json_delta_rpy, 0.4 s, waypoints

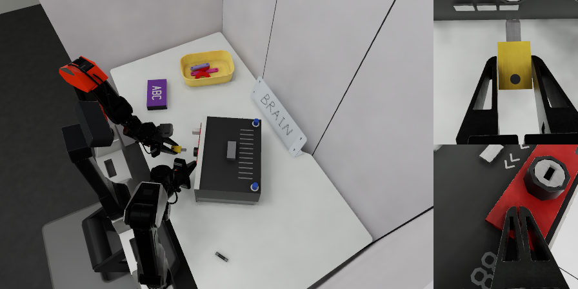R 272 -57 101, 80 44 -40, 12 54 84, 0. L 226 35 109, 64 -38 -66, -51 -86 1, 26. Camera 107 -571 1157, 23 45 -86, 90 -45 0

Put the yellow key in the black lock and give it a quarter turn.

{"right": {"position": {"x": -0.2, "y": -0.2, "z": -0.1}}, "left": {"position": {"x": 13.8, "y": -7.1, "z": -3.4}, "rotation": {"roll": 0.7, "pitch": 0.3, "yaw": 0.2}, "grip": 0.14}}
